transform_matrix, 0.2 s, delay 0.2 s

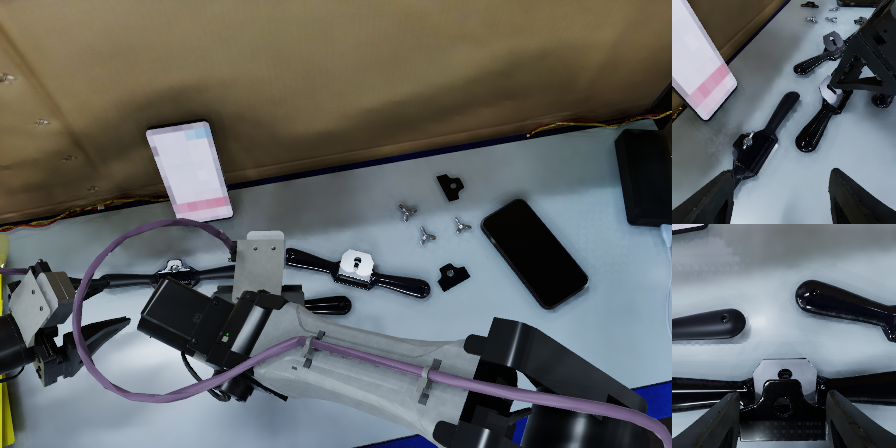R 333 95 58, 54 -10 -83, -18 -98 0, 44. L 344 272 110, 35 -83 -44, -92 -40 1, 49. Camera 112 50 739, 41 -8 -91, -19 -98 0
right matrix: 0.821 -0.182 0.541 0.333 -0.149 -0.983 -0.104 0.095 0.551 0.005 -0.834 0.058; gripper: 0.044
left matrix: 0.179 -0.918 0.354 0.344 -0.397 -0.397 -0.828 0.272 0.900 0.007 -0.435 0.110; gripper: 0.049

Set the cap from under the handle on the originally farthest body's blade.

right matrix: 0.846 -0.164 0.508 0.333 -0.129 -0.986 -0.103 0.094 0.518 0.022 -0.855 0.040; gripper: 0.039
left matrix: 0.180 -0.918 0.353 0.344 -0.396 -0.396 -0.828 0.272 0.900 0.010 -0.435 0.110
